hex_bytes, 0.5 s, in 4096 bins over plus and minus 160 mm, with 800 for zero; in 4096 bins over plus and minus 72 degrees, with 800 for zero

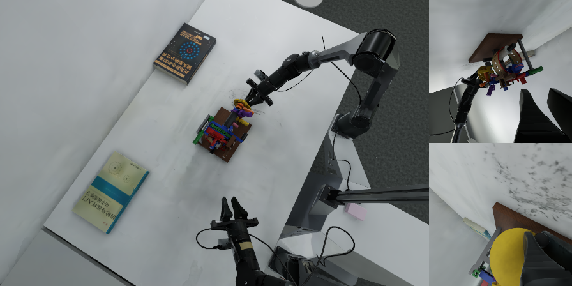R 131 827 389, -69 61 -40, 72 51 -47, 14. L 44 699 -2, -21 47 86, -93 -36 -3, 27. Camera 876, 0 97 26, 100 0 0

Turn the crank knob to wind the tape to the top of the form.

80276C8198117F87FAFFF800800800800800800B8D
